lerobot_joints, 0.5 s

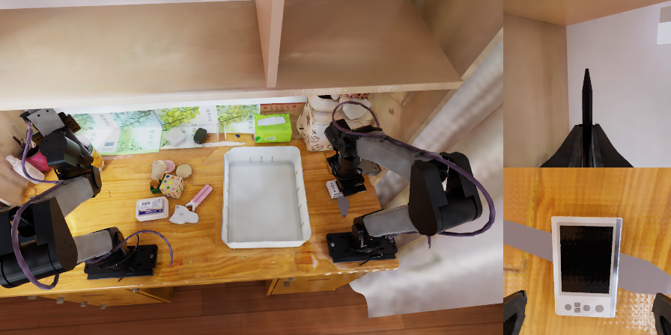R joints 15 76 41 -55 11 94, 190 -333 66, 4 -19 -98, -98 -19 0, 86. L joints 13 68 22 64 -26 9, 321 502 320, 73 62 28, 65 -76 -1, 6. Camera -202 -12 858, 50 -3 -86, -6 -100 0
{"right_j1.pos": 14.9, "right_j2.pos": 75.9, "right_j3.pos": 40.7, "right_j4.pos": -55.4, "right_j5.pos": 11.0, "right_j6.pos": 94.3, "right_grip.pos": 95, "left_j1.pos": 13.4, "left_j2.pos": 67.6, "left_j3.pos": 21.7, "left_j4.pos": 63.7, "left_j5.pos": -25.6, "left_j6.pos": 8.6, "left_grip.pos": 7}

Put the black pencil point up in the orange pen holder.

{"right_j1.pos": 14.9, "right_j2.pos": 75.7, "right_j3.pos": 40.5, "right_j4.pos": -55.9, "right_j5.pos": 11.7, "right_j6.pos": 94.3, "right_grip.pos": 95, "left_j1.pos": 15.2, "left_j2.pos": 78.5, "left_j3.pos": 18.7, "left_j4.pos": 69.2, "left_j5.pos": -24.5, "left_j6.pos": 4.4, "left_grip.pos": 1}
